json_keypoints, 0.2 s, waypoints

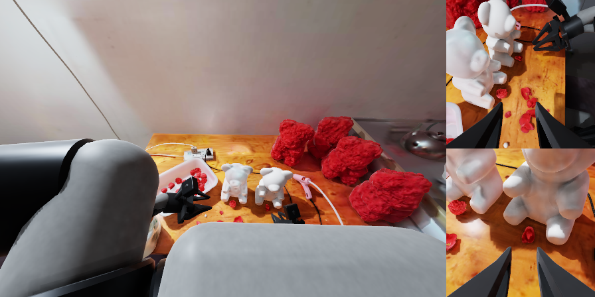R 288 -149 77, 81 26 -52, 31 -95 -1, 27. L 277 114 203, 22 -86 -46, -97 -25 0, 34. Base. Camera 64 61 685, 69 1 -72, 2 -100 1
{"right": {"points": [190.1, -180.7, 138.8, 280.6, -126.8, 76.7, 294.8, -171.3, 76.5]}, "left": {"points": [250.4, 216.9, 258.7, 250.7, 107.2, 203.0, 303.0, 120.6, 203.0]}, "base": [0.0, 0.0, 0.000]}

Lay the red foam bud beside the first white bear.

{"left": {"points": [250.5, 216.2, 255.9, 250.4, 106.3, 200.4, 303.3, 119.9, 200.5]}, "base": [0.0, 0.0, -0.001]}
